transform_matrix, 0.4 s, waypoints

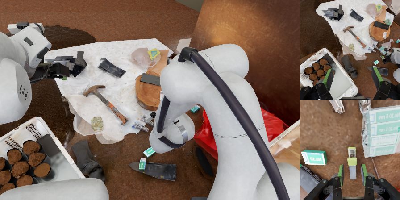R 373 -78 30, -3 -1 -100, 64 -77 -1, 42. L 347 302 588, 49 -2 -87, 4 -100 5, 88. Camera -111 17 1144, 55 -2 -83, -3 -100 0
right matrix: 0.772 0.635 -0.027 0.373 0.635 -0.772 -0.010 -0.078 -0.027 -0.009 -1.000 0.030; gripper: 0.042
left matrix: 0.871 0.041 0.489 0.347 0.059 -0.998 -0.021 0.302 0.487 0.047 -0.872 0.588; gripper: 0.088

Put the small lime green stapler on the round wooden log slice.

right matrix: 0.764 0.646 -0.008 0.376 0.646 -0.764 -0.003 -0.076 -0.008 -0.003 -1.000 0.021
